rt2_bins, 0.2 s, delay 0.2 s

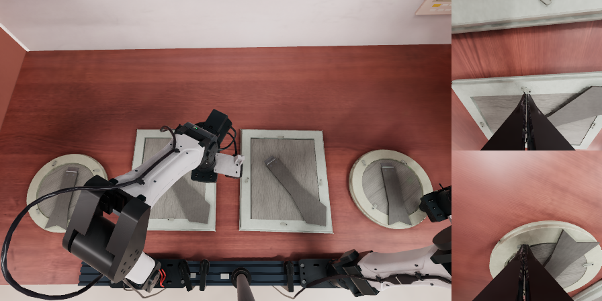R 167 -510 36, 0 0 -100, -32 95 0, 0. L 278 94 49, 4 -2 -100, -99 12 -4, 0. Camera 64 34 795, 34 1 -94, 0 -100 -2

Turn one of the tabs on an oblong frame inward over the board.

0 128 129 128 128 124 189 255 127 129 124 130 132 129 255
